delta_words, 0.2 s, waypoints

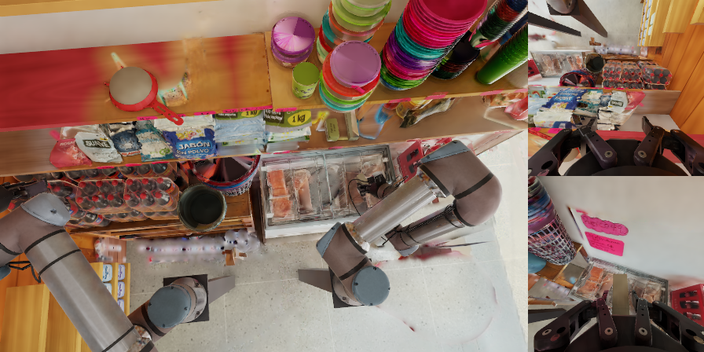R 472 1479 381, -21 87 45, 90 0 43, 48. L -610 811 207, -4 87 49, -99 2 -11, 88. Camera 1264, 0 96 27, 100 0 0

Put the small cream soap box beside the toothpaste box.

R left 9 up 124 away 2 cw 6 close 41 L right 0 open 1
